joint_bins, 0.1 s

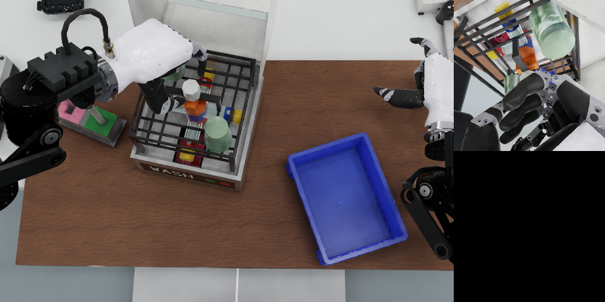R joints 22 -22 56 72 -101 -17 -25, 546 -259 128, 64 66 -39, 77 -55 33, 92, tips -57 91 190, -56 196 199, -63 120 151, -83 124 141, -103 129 132. L joints -54 30 -47 -91 97 -41 9, 444 81 278, -21 -50 -84, 83 -55 11, 38, tips 36 109 188, 38 183 198, 43 127 147, 64 131 139, 85 135 132. Camera 159 4 976, 26 3 -96, 2 -100 -3

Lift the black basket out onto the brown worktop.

128 128 128 128 128 128 128 255 128 128 128 128 128 128 128 128 128 128 128 128 128 128 128 129 128 129 129 131 130 126 124 128 128 128 128 128 128 128 128 128 128 128 128 128 128 128
